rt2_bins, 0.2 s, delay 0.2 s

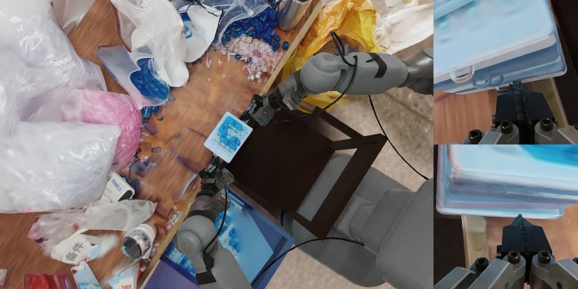R 571 -18 56, 41 58 -70, 90 -14 42, 0. L 560 126 49, 25 -62 -74, -91 11 -40, 0. Camera 546 129 959, 4 -4 -100, -83 -55 -1

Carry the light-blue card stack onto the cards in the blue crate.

0 118 141 128 129 128 131 255 118 141 128 129 128 130 254
